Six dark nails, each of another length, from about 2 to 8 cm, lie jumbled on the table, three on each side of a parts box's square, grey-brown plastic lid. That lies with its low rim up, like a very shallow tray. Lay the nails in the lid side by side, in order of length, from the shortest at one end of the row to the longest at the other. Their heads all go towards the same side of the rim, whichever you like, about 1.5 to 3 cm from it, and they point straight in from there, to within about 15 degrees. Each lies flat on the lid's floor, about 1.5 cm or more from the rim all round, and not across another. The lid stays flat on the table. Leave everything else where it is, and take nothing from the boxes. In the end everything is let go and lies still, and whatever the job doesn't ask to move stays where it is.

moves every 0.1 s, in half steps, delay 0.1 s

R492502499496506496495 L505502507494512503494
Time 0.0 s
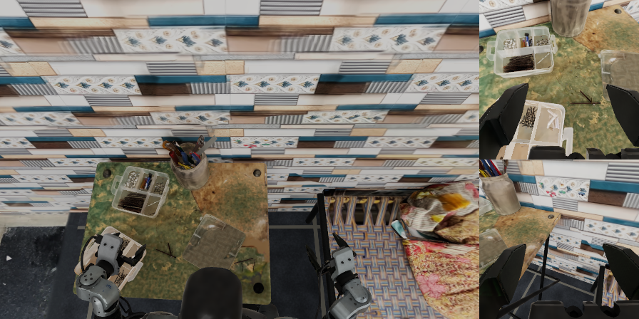C564 R553740300464530588593505536082e546748236 L417742305530557576592503461082e415740245

R482504496491512489495 L509504513485526508494
R474504495490516485500 L512504517481534512491
R474504495488516484500 L512506517479536512494
R466508494483498486494e521486490 L512508516481536512490e472442517
R461512491477480489494 L512508516480538514493e474436517
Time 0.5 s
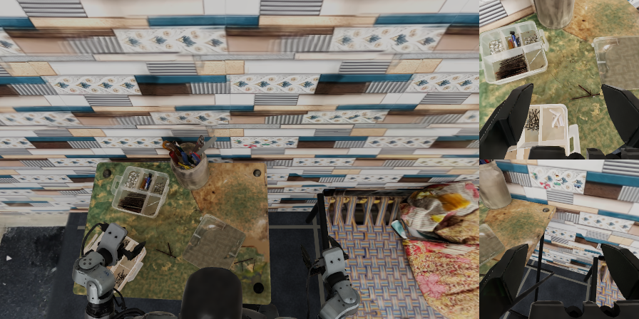C564 R549741299474539589596499528077e545748235 L418742308539568562582505443070e411733249

R453514491473468491491 L515508514483538512490
R451514490473468493493 L512506516484536512493
R451516490473468489491 L510506515484536514491
R451516490473468489494 L509506513484538516494e493434527
R453516491473466487491 L507508511484536518491e497432526
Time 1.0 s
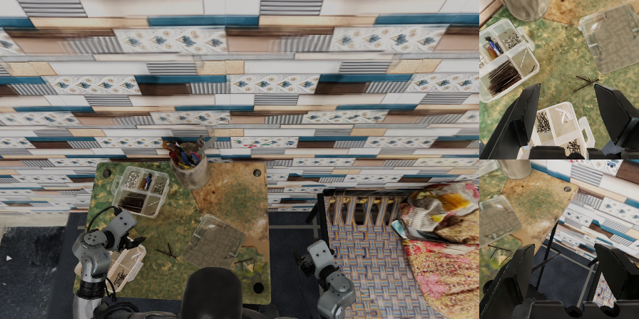C564 R540743297462558572587497549062e555741237 L421742313545580540562505422055e408721254

R455514491473466487494 L509510509486536517493
R459516489476468485491 L509508509488536517490
R461518489476470483494e532452538 L504512504486536520493
R463518490476470481491e527450541 L496516504487534527491
R463516490476470481494 L496516504489534527494e510482531
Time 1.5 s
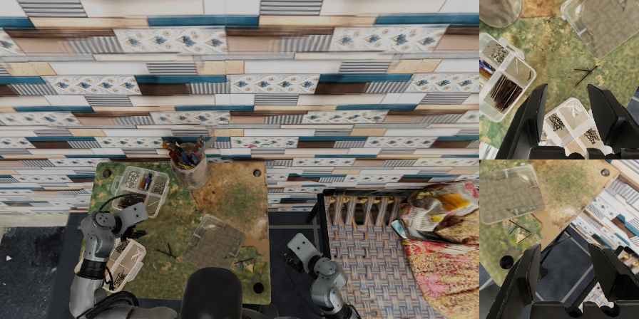C564 R531746295455575549570497571049e563731245 L425742317542589520535505407040e408711262

R465516492478470481491 L496514502491534525491
R467518490478470479494 L496512500491536525493
R469520490480470478492 L498514500491536525495
R471520491481472476494 L498512502493534525500
R475520491483472474492 L496514500495534524500
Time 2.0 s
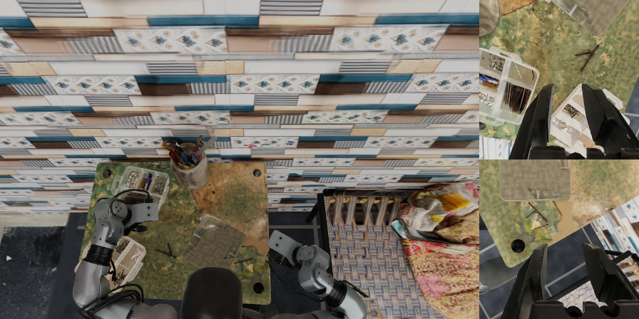C564 R523748293458587526548497588035e565721258 L427743319527596507507505400029e411707269

R477520491483472472495 L498512500497536524500
R479520492485472470500e479452558 L498506502501536524500
R479520492485472470500e473452559 L500504504503536525500
R481522488485472470500 L502504504505538523500
R483522492489474471500 L502500504507538523500
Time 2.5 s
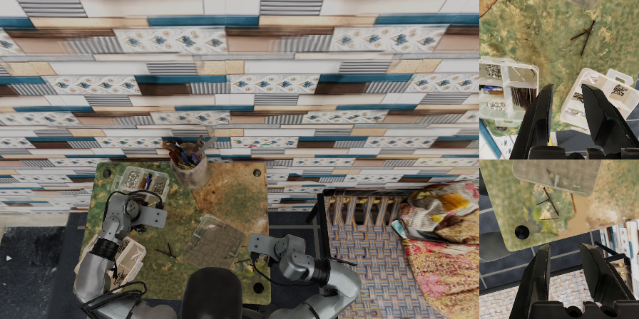C564 R518750292474596509524498597029e560712273 L427746319510599500480502402029e413704271

R485520494491474471500 L501520506506526515500
R486516496493474471500 L503540508505512507500
R494510501496484479500 L503534508
R497506506500486482500 L503528508e502494502
R495502507504486484500 L503528508e502494502
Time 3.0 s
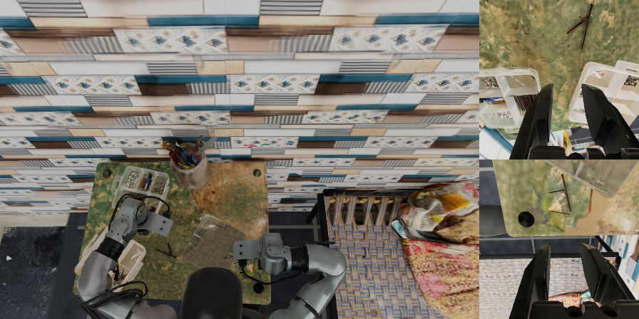C564 R515754290493600499503501600029e551706282 L427752319501600500466501406029e413705272

R491500511506484487500 L504532504
R493500509503490490500 L502526502
R495506509503496494500 L505510507
R495508511e494490503 L505498509
R494508513506500501500e498488502 L503494508
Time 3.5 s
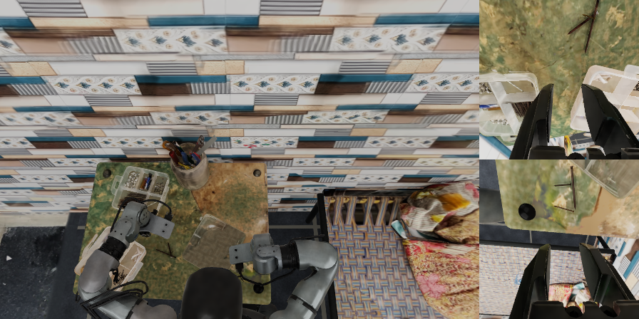C564 R514756289503600498493502600029e547704285 L427758319501600500466501406029e413705273

R495506507 L503494508
R495506509 L503494506
R495506511506502503500 L503494506
R495506511506502503500 L503494506
R494502513506502503500e498488500 L503494506
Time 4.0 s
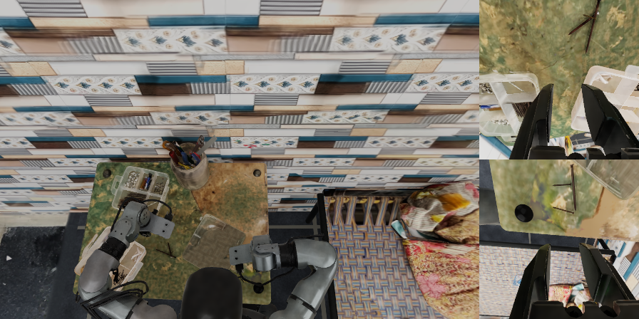C564 R515759289503600498493502600029e547704286 L428758319501600501466501406029e413705273

R494496513506502503500e498482500 L504494504e502488502
R495494507 L502494504e502488500
R495494509 L498502496
R494490513 L495508493
R494490513
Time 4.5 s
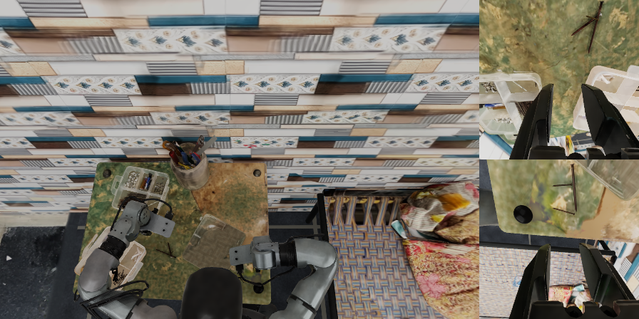C564 R515760289503600498493502600029e547703286 L428758320502600502466502406029e414704273

R495492509
R497494508
R498496504
R500498502
hold
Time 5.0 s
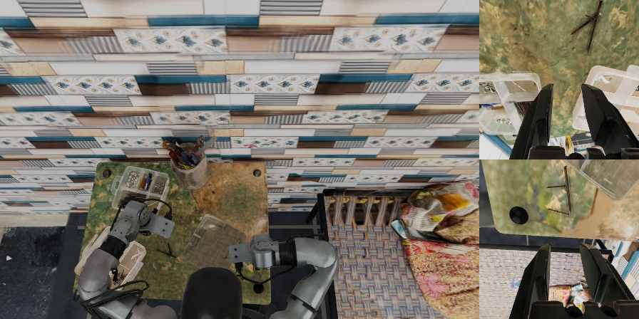C564 R514759291502600501494500600029e546702286 L428758320502600501466502406029e414704273

hold
hold
R498512498500484500486
R496522498500468500486
R496534502500456500493
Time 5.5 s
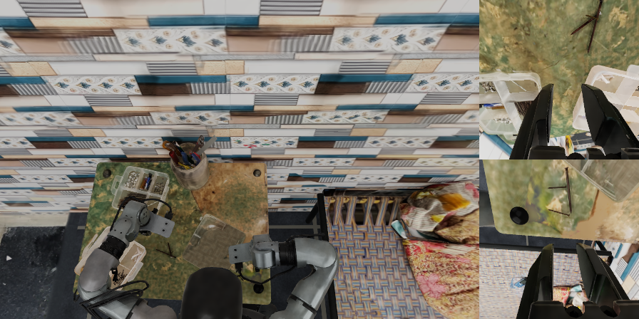C564 R514760291502600500490500599020e546702286 L428758320502600502466502406029e414704273

R496542498500452500500
R496544498500450500500
R496542498500452500500
R494538497500452498500
R494534499500452498500
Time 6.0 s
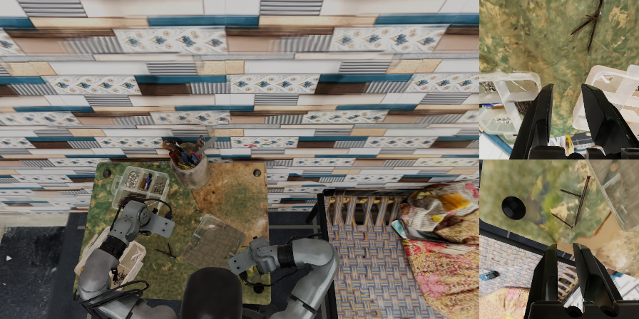C564 R514769291501600500457500590016e546702286 L428758320502600502466502406029e414704273

R496530500500452500500
R498528500500452500500
R498520498500466500500
R500516498500468498500
R500516496500466498500
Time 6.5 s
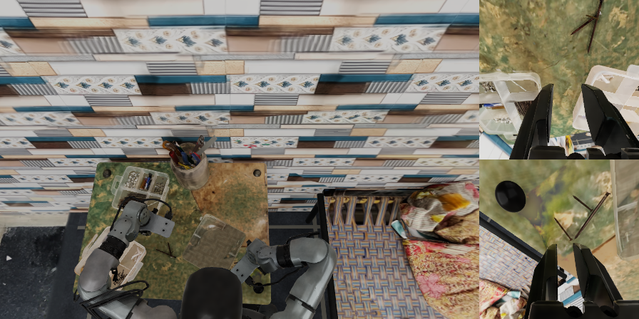C564 R514774292500600501431500572016e545702287 L428758320502600502466502406029e414704273

R500514496500470498500
R500512496500466500500
R498512498500460500500
R498512498500454500500
R500512498500452498500e500506500
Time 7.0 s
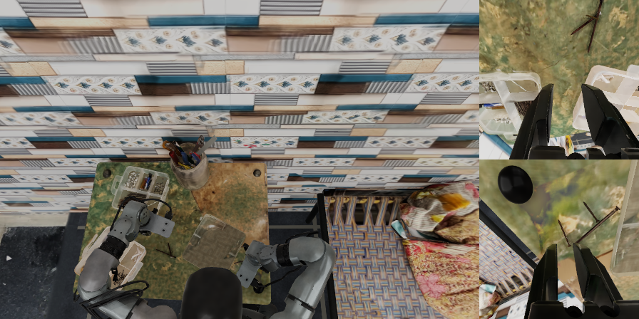C564 R514777292499600501415499553016e544702287 L428758320502600502466502406029e414704273

R500510496500452498500e502504500
R500508496500450498500
R502504498498468500500
R502504496498484500500
R502502496
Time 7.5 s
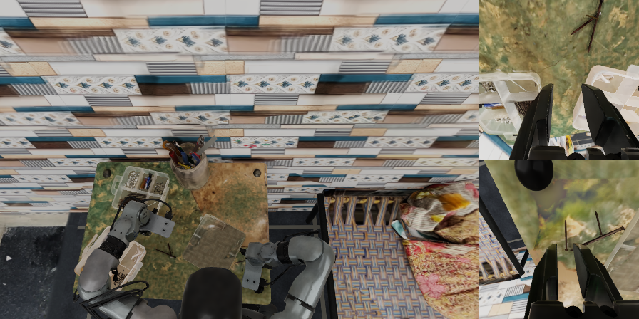C564 R514778294499600501403499525016e544702287 L428758320502600502466502406029e414704273

hold
hold
hold
hold
hold
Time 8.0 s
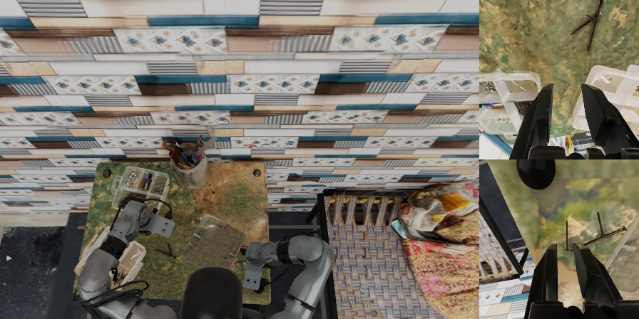C564 R515778294499600501403499524016e544702287 L428758320502600502466502406029e414704273

hold
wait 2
R496504498500494500500
R494508495500490500500
R493512495500488500500
R494514495500490498500
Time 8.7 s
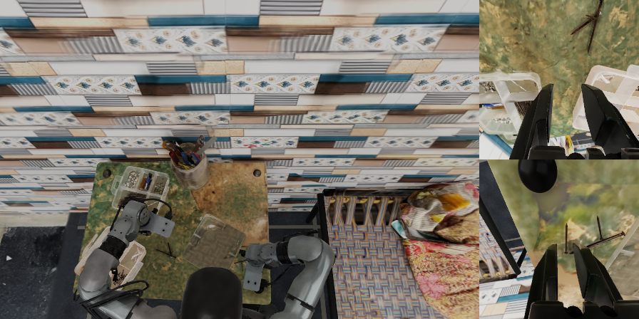C564 R514779293499600501402499520016e543703288 L428758320502600502466502406029e414704273

R498516496
R500516498
R502516500
R500516502
R500516500
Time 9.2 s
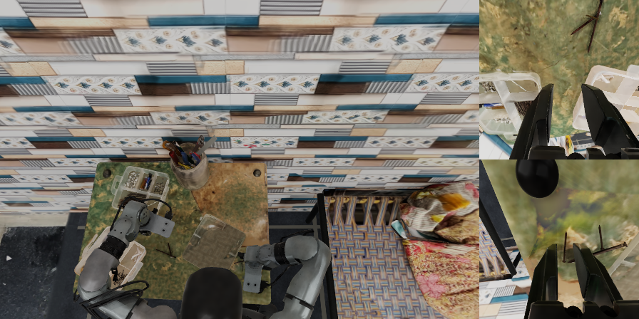C564 R513782292500600500401500516016e542704288 L428758320502600502466502406029e414704273

R500500500
R500500500
R498500496
hold
R498500496
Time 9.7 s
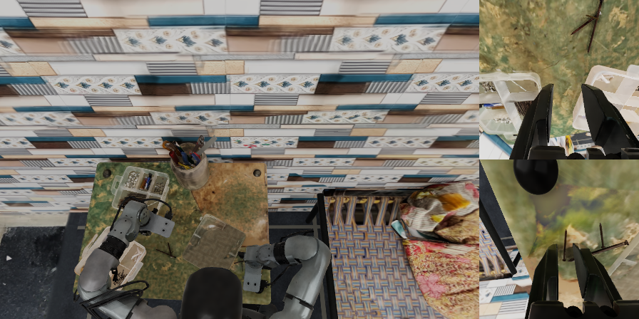C564 R513782293500600501401499516015e542704288 L428758320502600502466502406029e414704273

hold
R500502498
R500504500500498500500
R500504500500498500485
R500502500500500500485
hold
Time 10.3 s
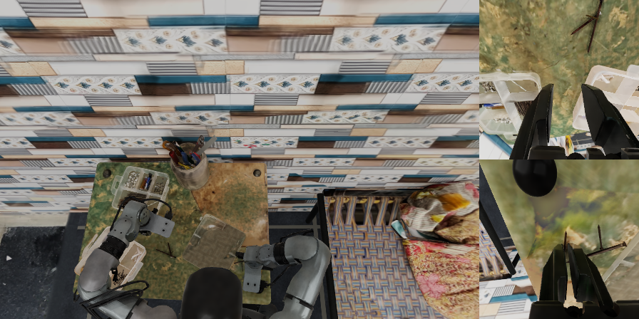C564 R513782293499600501401499516003e542704288 L428758320502600502466502406029e414704273

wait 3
R500492498
R500480498
R500464498
R496454500
R494466497
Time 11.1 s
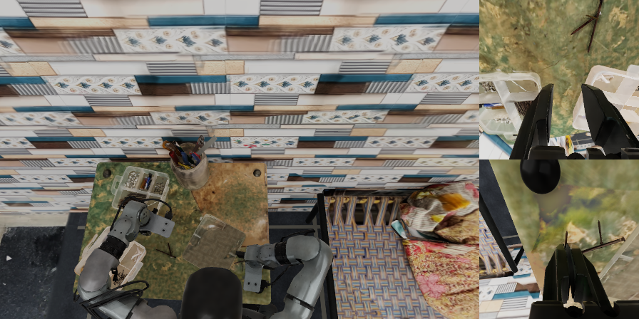C564 R514778293500600501401500516001e542703288 L428758320502600502466502406029e414704273

R496484498
R496494500
R496494502
R498494504
R498494504
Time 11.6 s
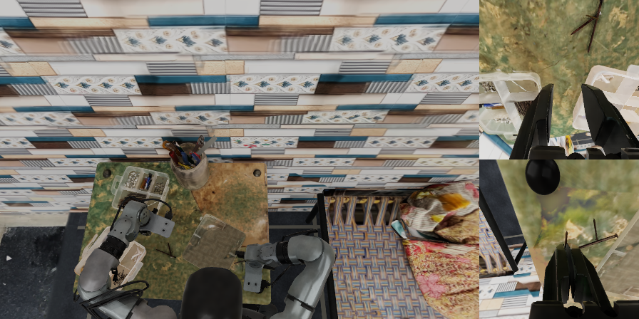C564 R514776292500600501401500516001e543700287 L428758320502600502466502406029e414704273

R498496502
R498496500
hold
hold
hold
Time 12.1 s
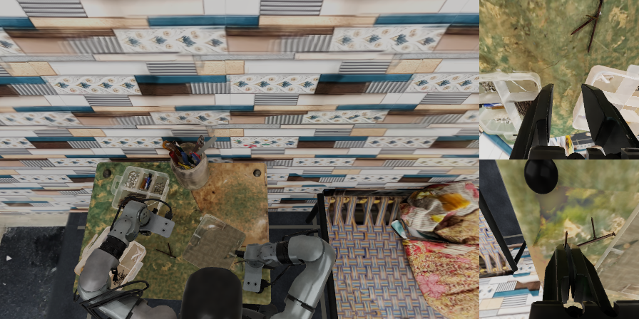C564 R513775293500600501401499516001e543700287 L428758320502600502466502406029e414704273

hold
R491502505500514500500
R485502510500530500500
R474504515500542500500
R469502521500546500500
R465502522500546500500
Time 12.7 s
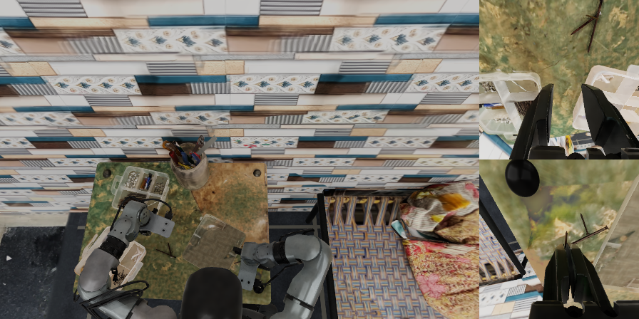C564 R510775293500600501405500532001e541702288 L428758320502600502466502406029e414704273

R465500524500546500500
R467500522500546500500
R469500523500548500500
R471500521500548500500
R473500521502546500500
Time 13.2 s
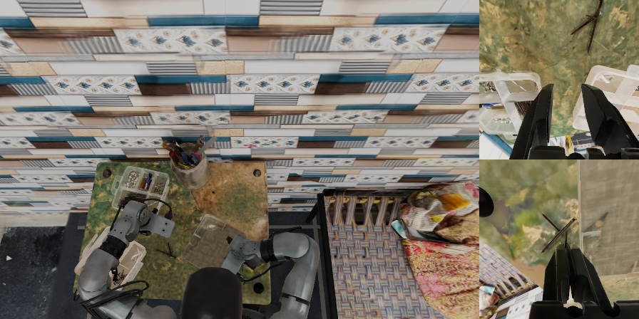C564 R502776296501600500421500561001e535706291 L428758320502600502466502406029e414704273

R476498519502546500500e479530504
R476498519502546502500e480530502
R476498519502546502500
R475496521502546500500
R478500518502546500500
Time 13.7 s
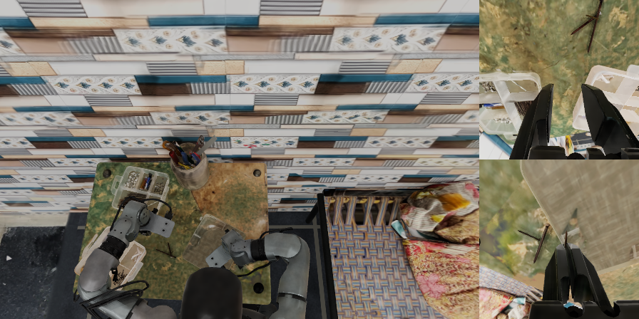C564 R496776298501600500445501584001e530712292 L428758320502600502466502406029e414704273

R482502518502548500500
R484504516502548502500
R484504514502546502500
R486504513502546500500
R488504513502546500500
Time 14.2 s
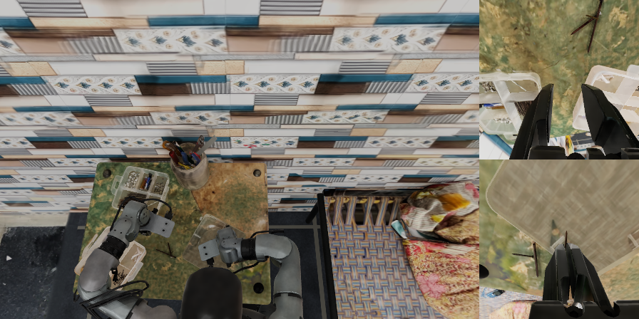C564 R491777299501600500476501597001e524717291 L428758320502600502466502406029e414704273

R492504513502546500500
R493504511502546500500
R493504509502546500500
R495504507502546500500
R497502508502546500500
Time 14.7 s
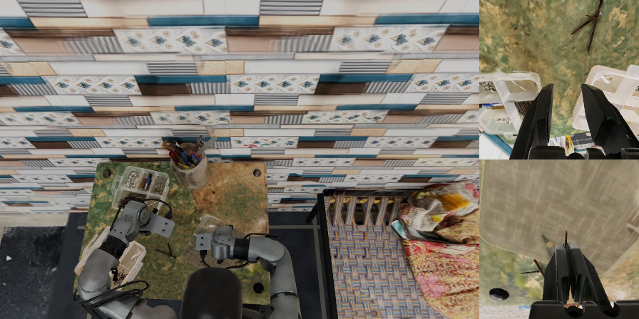C564 R487778300501600499510501599001e519721290 L428758320502600502466502406029e414704273

R497502510502546498500
R499500508502546498500
R498502498498544500500
R495502491496528502500
R495500493498512502500
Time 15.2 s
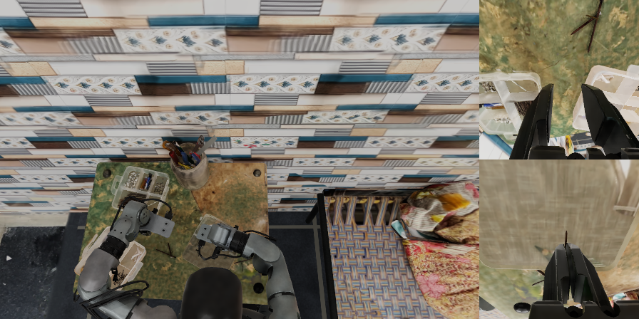C564 R486779302502600501543498590001e515722289 L428758320502600502466502406029e414704273

R496498498
R496498500
hold
hold
hold
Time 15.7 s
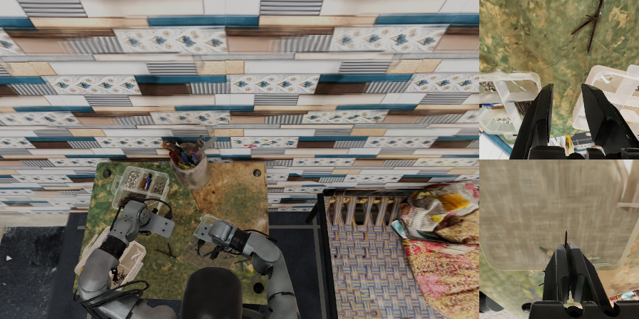C564 R485779302502600500546499589001e515722289 L428758320502600502466502406029e414704273

hold
R494504497
R491508495
R491512495
R496514496
R500512498e500490504
R502508498e501486506
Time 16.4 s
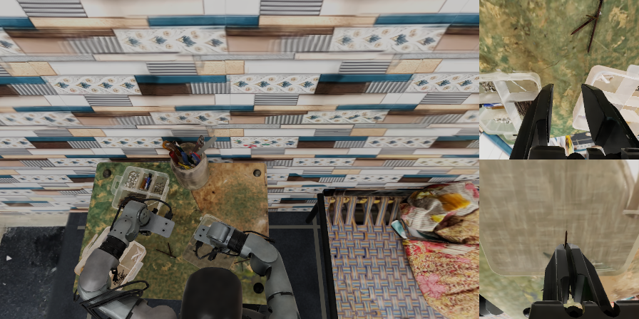C564 R483780301501600501545498589000e514722288 L428758320502600502466502406029e414704273

R501506494496500500514
R501506494496500500509
R502504498498500500505
hold
hold
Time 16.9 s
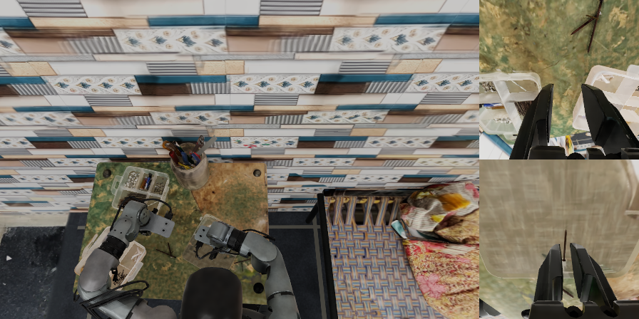C564 R484781301502600501544498590010e514720289 L428758320502600502466502406029e414704273

hold
hold
R502486500
R502472500
R515468492500484500506
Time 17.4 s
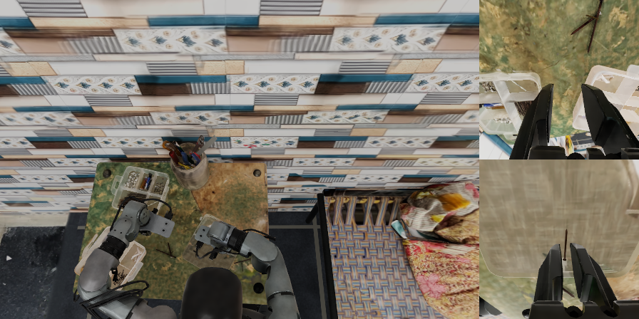C564 R484780301502600500545499589010e515720289 L428758320502600502466502406029e414704273

R528472483500466500506
R543482473500456500500
R544492469500458500500
R533498474502464502500e546468505
R527502477500468500500e534464504
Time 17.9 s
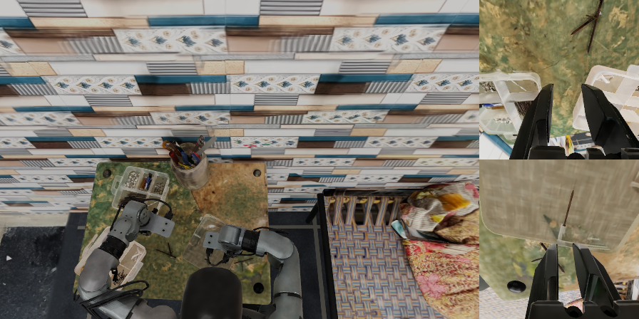C564 R494776298502600501524499597015e525716291 L428758320502600502466502406029e414704273

R521506476498470502500
R519508478498474502500
R515504490502478500500
R506500497502486500500
R506500501502484500500e504480502
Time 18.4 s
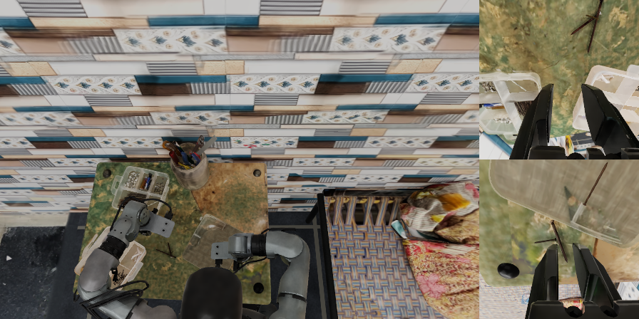C564 R499777293502600499506501600015e531711291 L428758320502600502466502406029e414704273

R508502501502478502500e506478501
R510504497502472502500
R508506497502478502500
R506504501502470500500
R504502502502462500500
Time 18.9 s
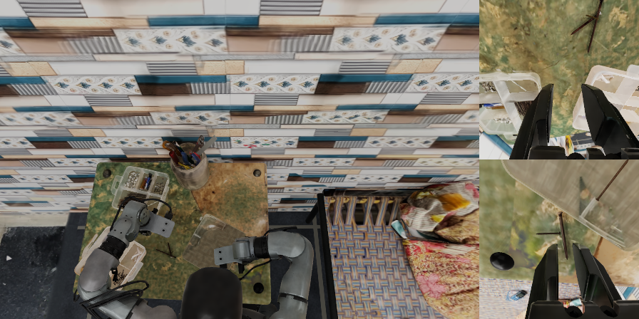C564 R502777292501600499490501600015e532708292 L428758320502600502466502406029e414704273

R502500504504470500500
R500500502502484500500
hold
R499498506
R497498506
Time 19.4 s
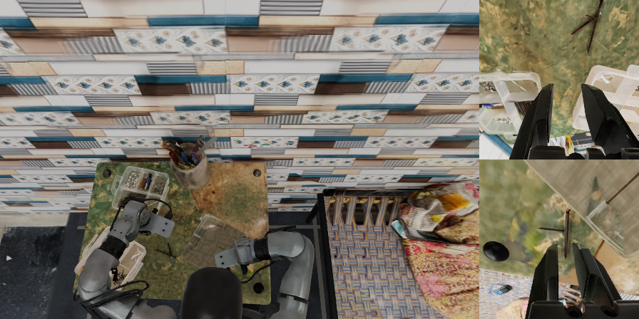C564 R504778292502600499476501597015e532706292 L428758320502600502466502406029e414704273

R497498506
R497498506
R498498504
hold
hold
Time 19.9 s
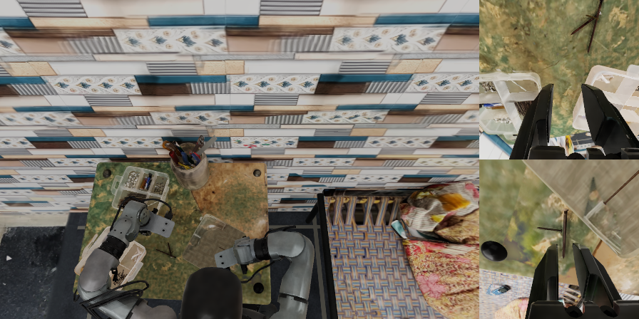C564 R503777293501600500475500597015e532706292 L428758320502600502466502406029e414704273

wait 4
R500508500
R500514500
R502520500
R504522498
R504522500
R502520500
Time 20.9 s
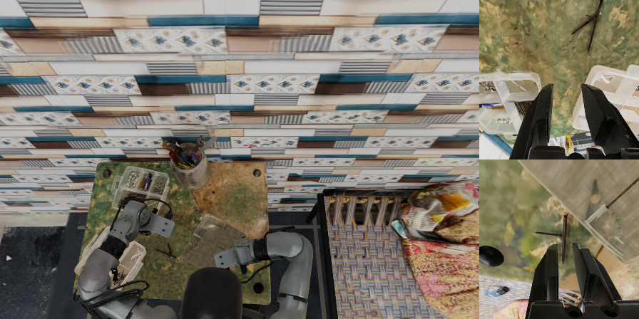C564 R503780293501600500475500597015e532708292 L428758320502600502466502406029e414704273

R502514500
R502508498
R504506498500502500485
R502506496500502500485
R502504496
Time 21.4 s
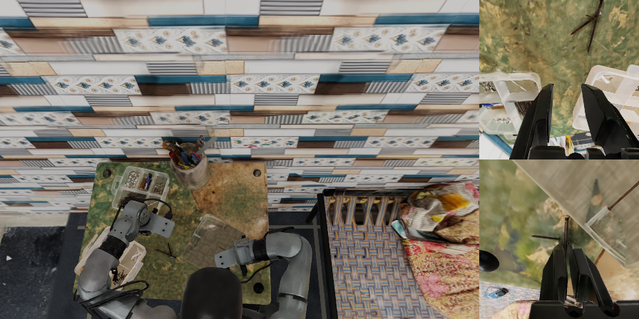C564 R503782293501600501475500597003e531709292 L428758320502600502466502406029e414704273

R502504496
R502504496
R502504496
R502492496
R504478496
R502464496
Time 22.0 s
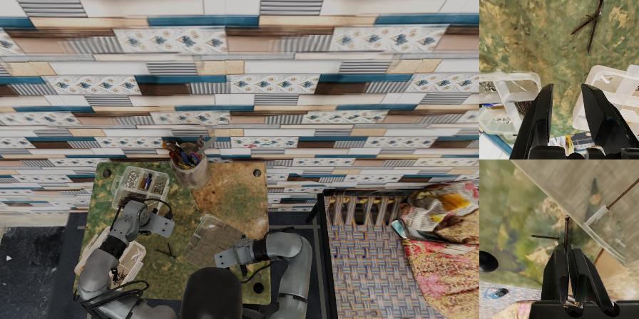C564 R503781293501600501475499597003e532709292 L428758320502600502466502406029e414704273

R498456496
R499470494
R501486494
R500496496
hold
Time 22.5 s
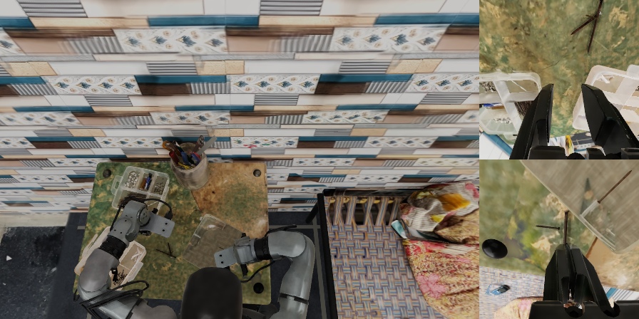C564 R503776293501600501475499597000e533705292 L428758320502600502466502406029e414704273

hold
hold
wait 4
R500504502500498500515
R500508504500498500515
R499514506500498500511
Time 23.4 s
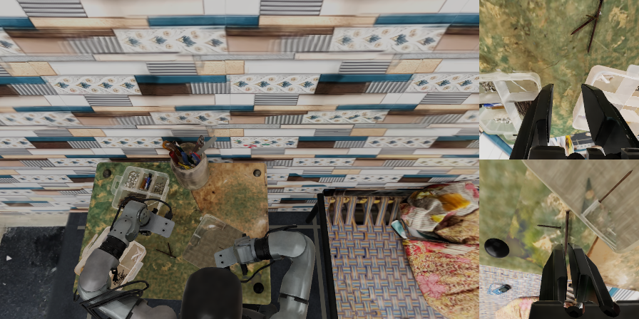C564 R503775293501600500475500597009e533704292 L428758320502600502466502406029e414704273

R501516506
R502518504
R502518502
R500518500
R500518500
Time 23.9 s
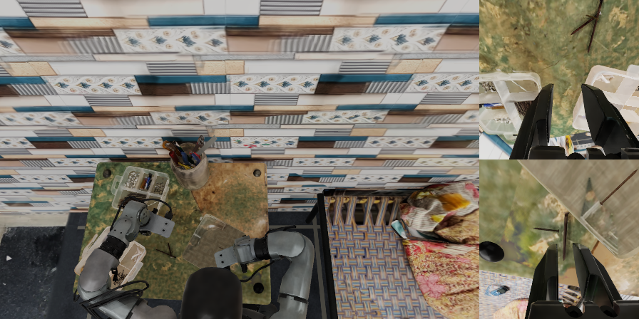C564 R503778293501600500475500597015e532706292 L428758320502600502466502406029e414704273

R500516502
R502516502
R502516502
R500518500
R500518502
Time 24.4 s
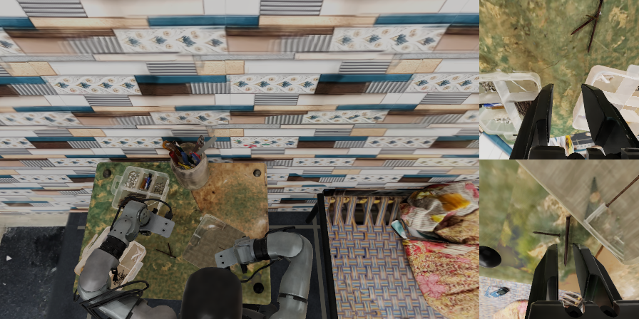C564 R503781293501600500475500597015e532708292 L428758320502600502466502406029e414704273

R502518502
R502516502
R500500500500500500500
hold
R500500498
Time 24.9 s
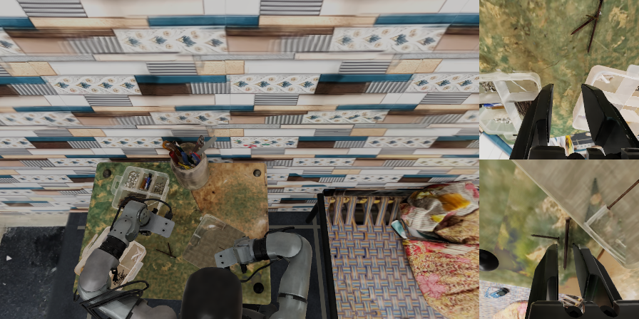C564 R503782293501600500475501597015e531709292 L428758320502600502466502406029e414704273

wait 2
R500502498
hold
R500504498500500500485
R500504498500500500485
hold
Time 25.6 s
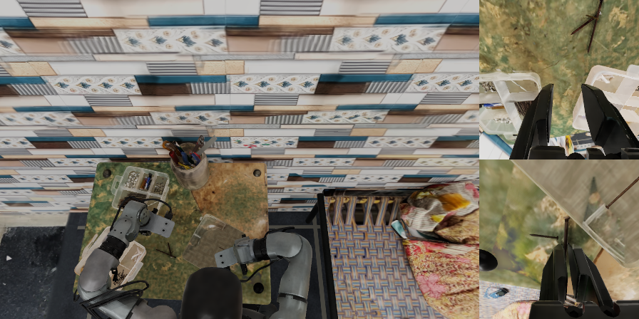C564 R503782294501600500475500597003e531709292 L428758320502600502466502406029e414704273

hold
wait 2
R500490498
R500480498
R500464498
R498456500
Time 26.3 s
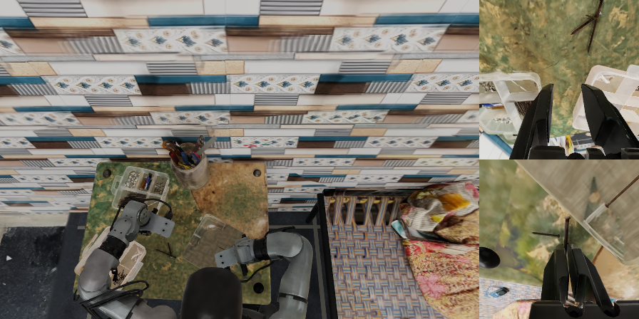C564 R503780293501600500475500597003e532708292 L428758320502600502466502406029e414704273

R500468500
R498486498
R500496500
R500496502
R500496502
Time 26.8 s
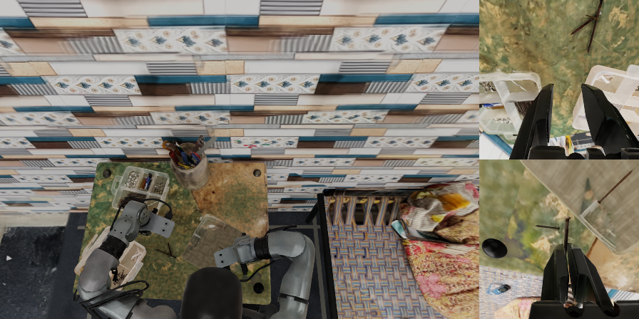C564 R503776293501600500475500597003e532704292 L428758320502600502466502406029e414704273

R500496502
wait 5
R500500500500452500499
R500500500502406500499
R502504500502372500499
R505508493500366498499
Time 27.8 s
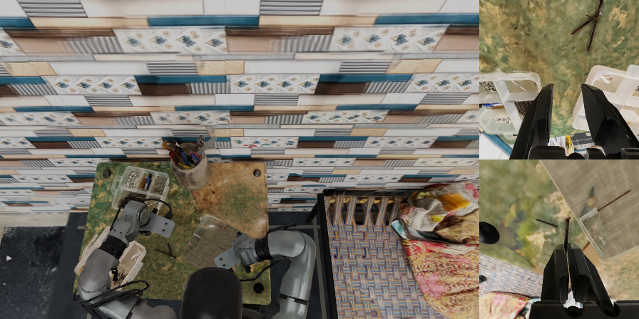C564 R504774295500600501445499584003e532700291 L428758320502600502466502406029e414704273

R497510492498394496499e502498498
R491510495496426496499e494510503
R474508501500448498499
R461504504500454500499
R459502503502456498499
